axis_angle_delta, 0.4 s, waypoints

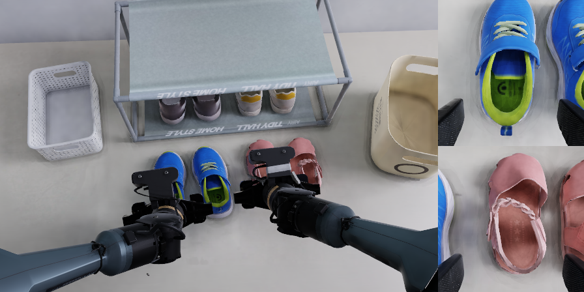R 282 -95 80, 49 5 -87, 11 -99 1, 81. L 237 107 88, 48 7 -88, 15 -99 1, 82. Camera 9 8 855, 43 0 -90, 0 -100 0

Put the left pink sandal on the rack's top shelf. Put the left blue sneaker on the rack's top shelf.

right position: 2.4 0.0 -5.6; rotation: 0.01 0.97 -0.25 0.2; gripper: 8.2
left position: 1.7 0.5 -5.7; rotation: 0.56 -0.26 -0.78 2.8; gripper: 8.3
